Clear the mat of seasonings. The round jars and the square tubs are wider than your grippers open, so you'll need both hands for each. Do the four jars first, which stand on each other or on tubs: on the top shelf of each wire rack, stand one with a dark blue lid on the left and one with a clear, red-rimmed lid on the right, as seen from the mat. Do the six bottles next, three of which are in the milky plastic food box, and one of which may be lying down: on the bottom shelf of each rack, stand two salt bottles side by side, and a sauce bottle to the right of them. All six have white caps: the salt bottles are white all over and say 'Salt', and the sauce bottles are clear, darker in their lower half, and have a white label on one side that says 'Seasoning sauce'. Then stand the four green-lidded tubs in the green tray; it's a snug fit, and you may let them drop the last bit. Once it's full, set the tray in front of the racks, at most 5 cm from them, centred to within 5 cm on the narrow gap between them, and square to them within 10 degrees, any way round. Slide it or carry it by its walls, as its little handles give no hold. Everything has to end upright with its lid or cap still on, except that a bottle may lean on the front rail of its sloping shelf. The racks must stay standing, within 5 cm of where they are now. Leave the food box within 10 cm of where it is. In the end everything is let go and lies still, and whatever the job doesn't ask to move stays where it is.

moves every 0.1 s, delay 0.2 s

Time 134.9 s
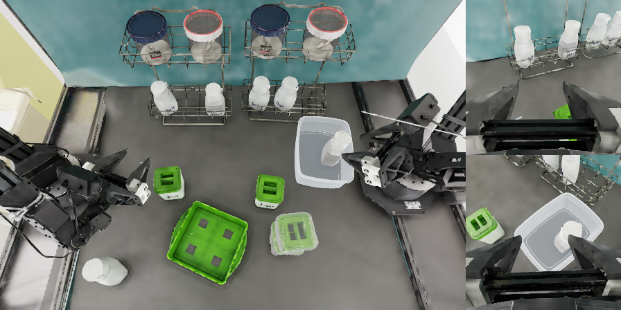C563 R568629319446560560574500567062 L442637315537516591593501462059

R502504506507507503500 L496499472499507501500
R503505507507509504500 L495498467498508502500
R503506508508511505500 L494497459498511502500
R502504506507508503500 L497498471499508501500
R503504507507508502500 L496498471499508501500
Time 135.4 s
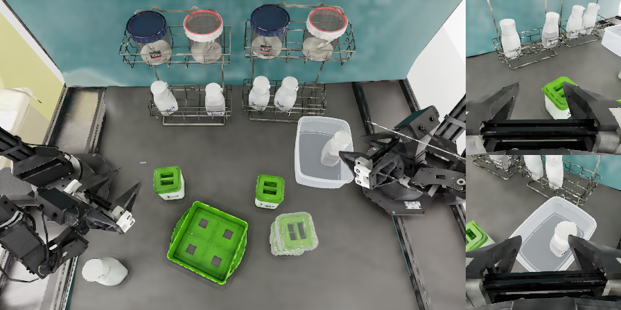C563 R569632321453552571583500555062 L440637300550519585586501449059

R504505508508510503500 L494498466499509502500
R505506509508513503500 L492498458498512503500
R505504508507509502500 L495499471499508502500
R504503507506509502500 L494499472499508501500
R503503506507510503500 L491500467499509502500
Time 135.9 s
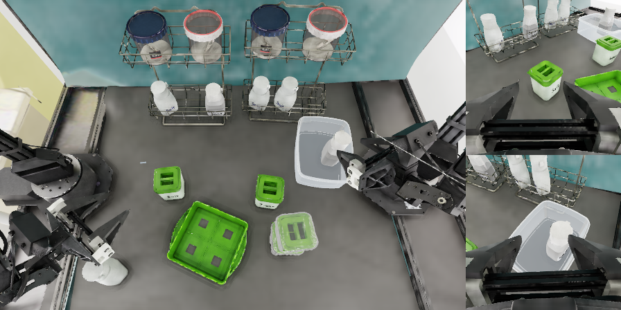C563 R570634322460545580589499545062 L438636288561522576578502438059

R504504507508513503500 L489501460498512502500
R503504506508513503500 L486502459497512502500
R503504506508514504500 L485504459497511503500
R503504506508512503500 L486504462498510503500
R503504506509513502500 L484506465498509503500
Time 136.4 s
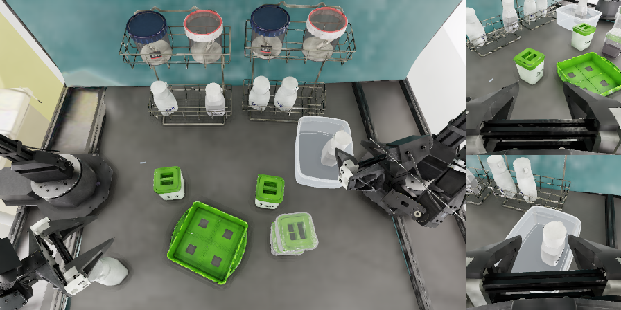C563 R571637324472536589595498530062 L433637274571526566568501426059

R503504505509512502500 L484507468498508502500
R503503505508511502500 L485507472498508502500
R503501504505508502500 L490505479498505502500
R503500504505507501500 L492505483498504502500
R503500503505507501500 L493504485499503501500
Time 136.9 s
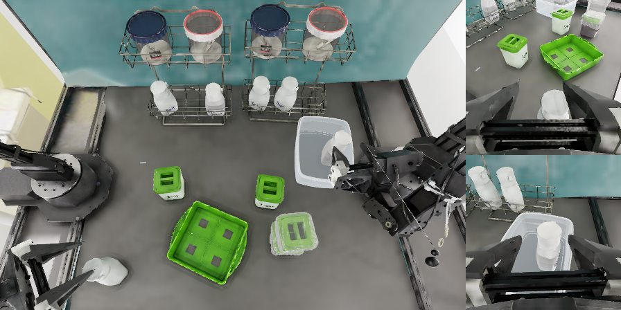C563 R572640325488525596599498513062 L425640260579530554556501417059

R502500503505507501500 L493504486499503501500
R502499503504506501500 L493503488
R502499503504505501500 L495503489498501501500
R502498503504504502500 L495503490
R502498503504504501500 L496503490499502501500
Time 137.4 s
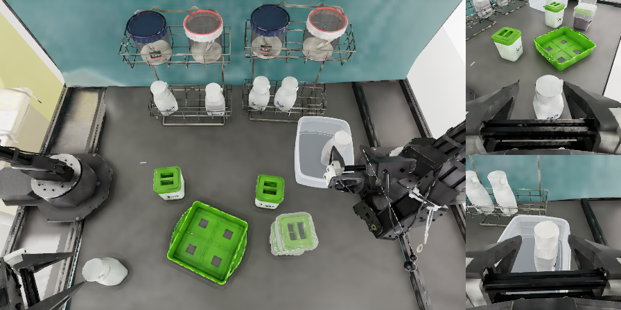C563 R572642326496520598600498505062 L422641256580532551553502415059

R503498503503504501500 L495502490
R503497503503504501500 L497502491
R502496502502502501500 L499501494
R501496502 L501500496
R501496502 L501499496
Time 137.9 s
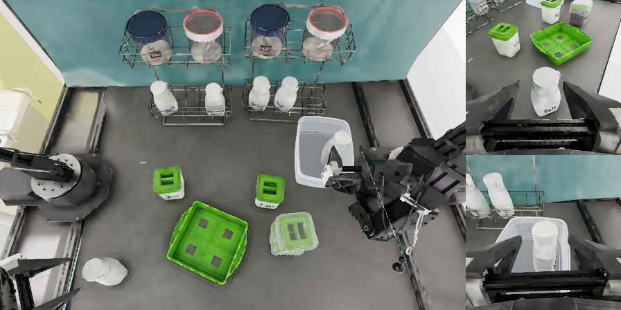C563 R573643326499517599600498501062 L420643254581532549552502414059

R502496502 L501499496
R502496502 L501500497
R501497501
hold
hold
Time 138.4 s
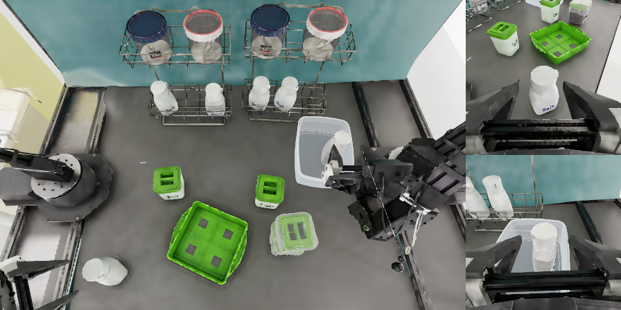C563 R573642327500516599600499500062 L420643253581533549552501414059

hold
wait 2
R502509507502500499500
R503518513503500498500
R503522516
R502521517
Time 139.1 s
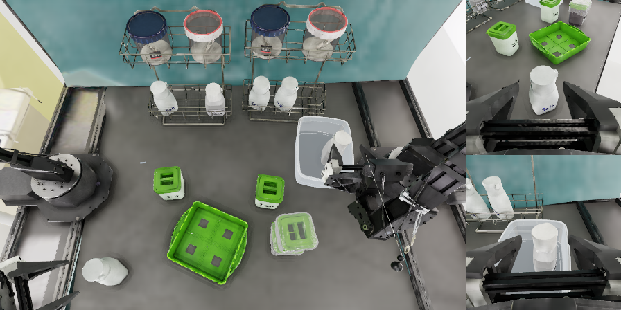C563 R573643328500515599600500500062 L420643252581533549552501414059

R502516519
R503512520
R503508519500500498494
R502506517500500498494
R502504511500500498466
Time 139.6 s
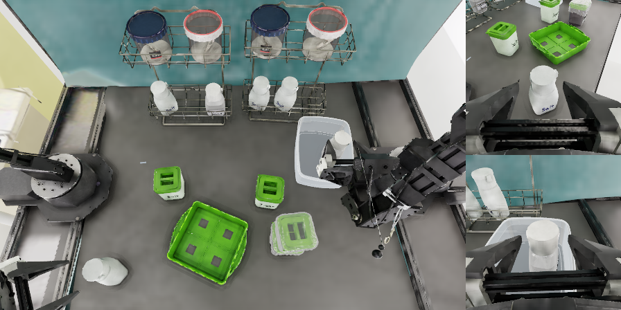C563 R573650336500514599600499500061 L420643252581533549552501414059

R502503505500500498469
R502502502500500499482
R502501501500500499489
R502501501500499499489
R502501501500500499489
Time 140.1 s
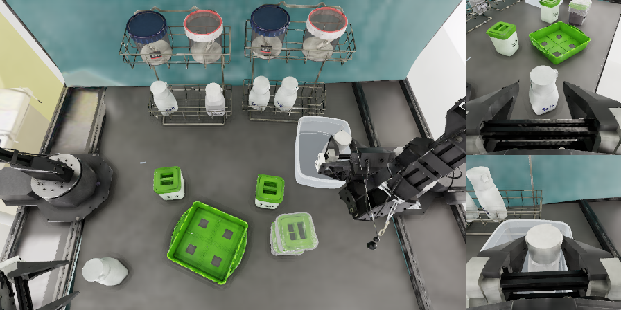C563 R573651338500515599600499500038 L420643252581533549552501414059

R501489500499500500490
R499475498498500501490
R497462498
R497455498
R497454498
R497454498
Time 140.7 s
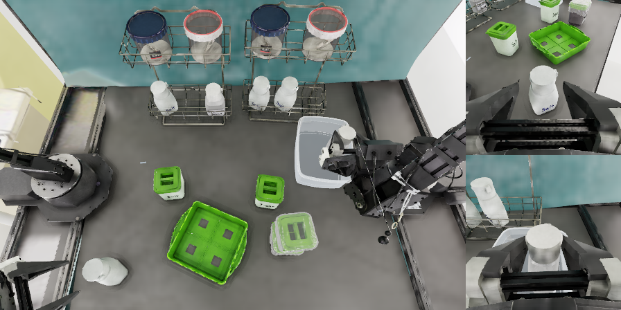C563 R574641339500516599600498500038 L420643252581533549552501414059

R497469497
R496484497
R495493497
R495495497
R494496497
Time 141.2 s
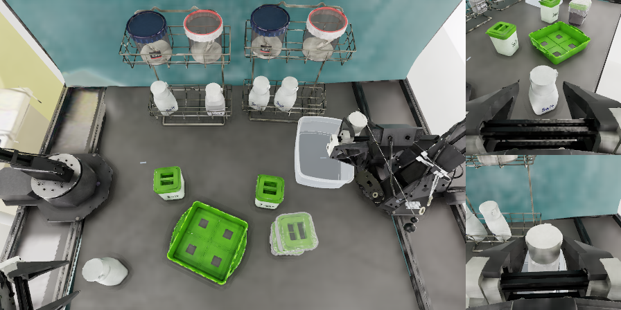C563 R574630339501516599600498499038 L420643252581533549552501414059

R495496497
R496497498
R498499498
R498499499
hold
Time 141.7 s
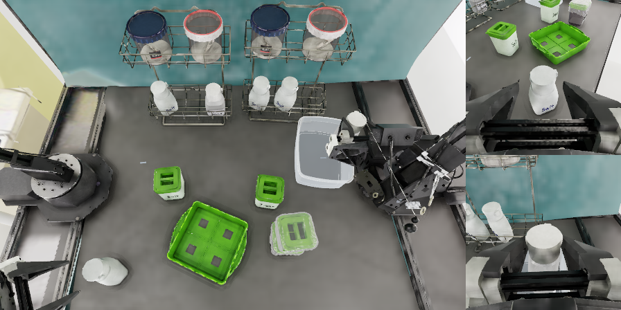C563 R573629338500516599600499500038 L420643252581533549552501414059

hold
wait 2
R491499512501498500490
R483498524503496499490
R486499524503497499490
R485500526503497499490
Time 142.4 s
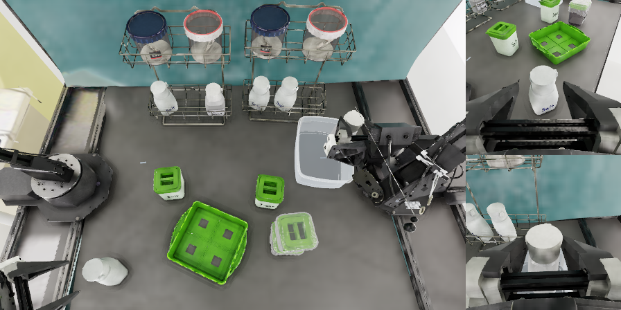C563 R569629341497515599600499503038 L420643252581533549552501414059

R480501529503495498490
R478500534503495498490
R482500538502495498490
R487500540502495499490
R492501535501497499490
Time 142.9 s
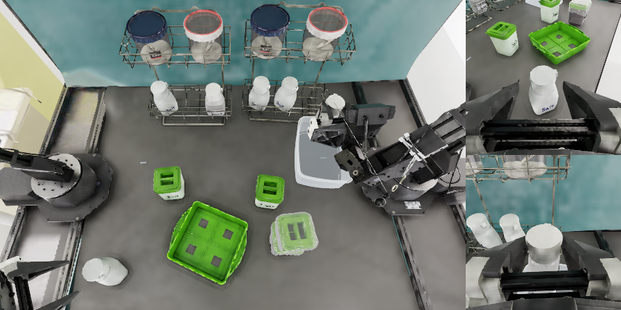C563 R560628353491512599600499509038 L420643252581533549552501414059

R498501536
R500501538500498499490
R502501530
R503504529
R501506530
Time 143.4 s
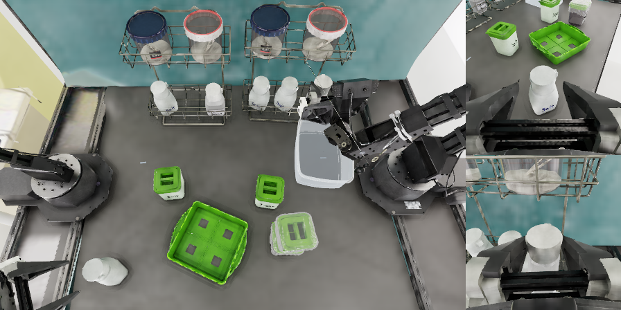C563 R558628370490511599599498510038 L420643252581533549552501414059

R503507524
R505513518
R502517513500499499490
R504516509
R504516504
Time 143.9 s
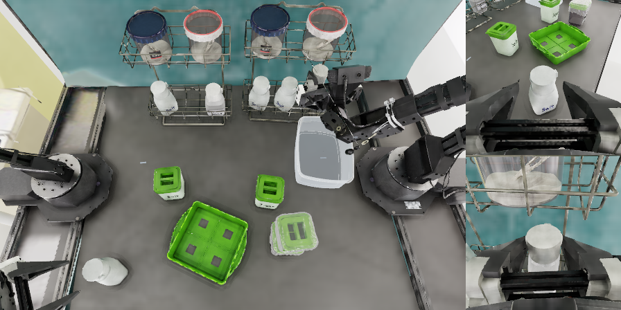C563 R558630378488511599599498512038 L420643252581533549552501414059

R502517498499499500490
R502516497
R502513496500500501490
R502511495
R502510494
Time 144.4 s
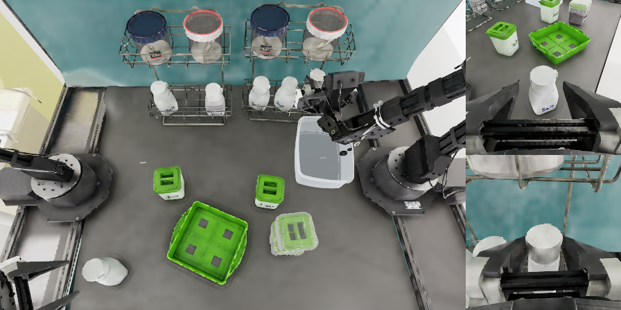C563 R558637380489511599599498512038 L420643252581533549552501414059

R503508494
R503509496
R502510497499500501490
R502508498
R503505498
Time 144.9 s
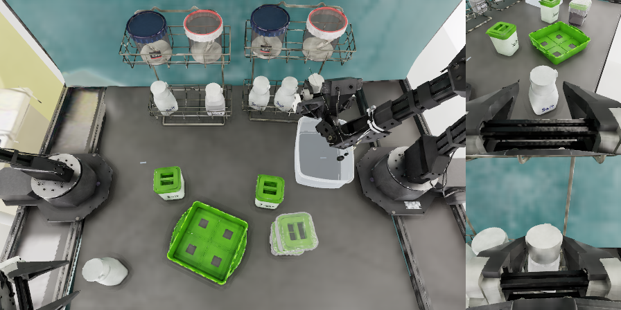C563 R558640379489511599599498512038 L420643252581533549552501414059

R503503498
R503502498
R503502498
R503502498
R503502498
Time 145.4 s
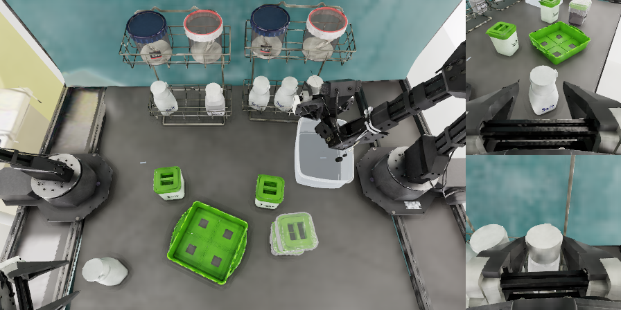C563 R558641379489511599599499512038 L420643252581533549552501414059

R501502498
R501502498
hold
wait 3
R501503499500500499522 L499501500
R502505498500500498522 L498503500501501500500
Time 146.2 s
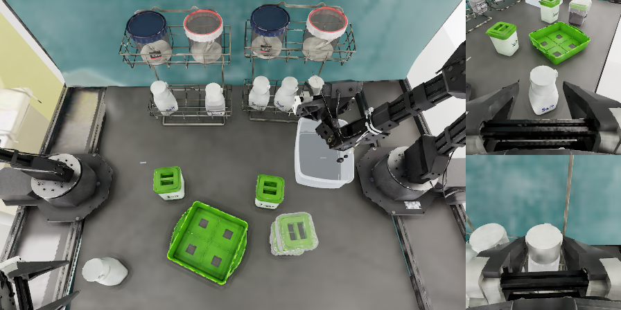C563 R558641378488511599599499512038 L420643252581533549552501414059

R502502500500500498515 L499503500
R502497501 L499503501
R503492495 L499502501
R504488488501501501500
R503485479
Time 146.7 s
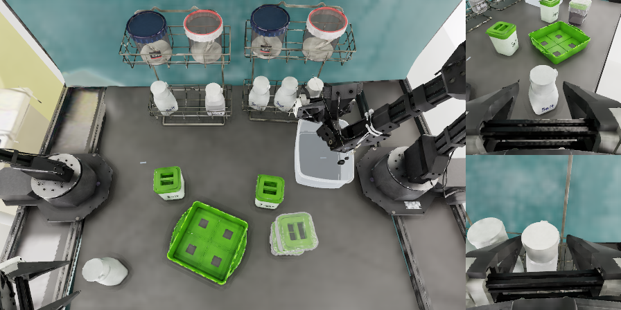C563 R559642377488512599599498512058 L420643252581533549551502414059

R503482474 L500501501
R502482470498496499500 L500501500
R500483467495490498500
R497488470492485498500
R495492474491483498500
